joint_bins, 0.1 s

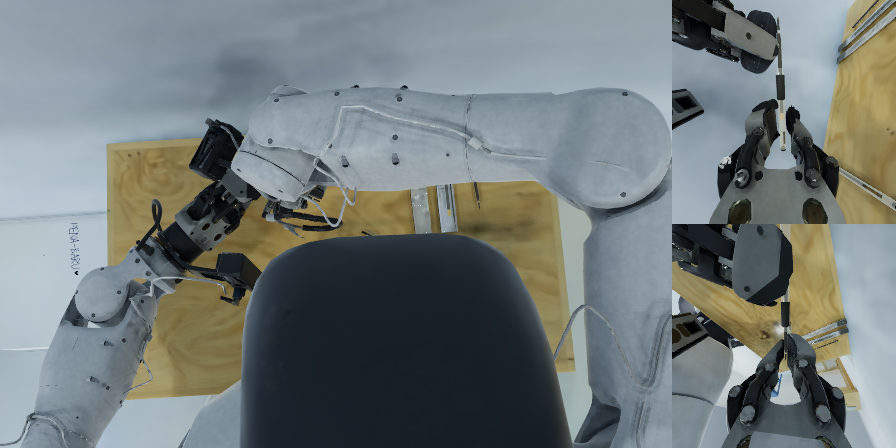R joints 12 -88 -23 -86 14 21 69, 342 46 187, -1 0 -100, 87 -50 -1, 3. L joints 94 -65 -70 -84 139 16 43, 369 109 150, 61 -79 5, -26 -26 -93, 10. Camera 132 13 1259, 15 -1 -99, -7 -100 0

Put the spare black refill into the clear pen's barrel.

128 128 128 128 128 128 128 30 128 128 128 128 128 128 128 0
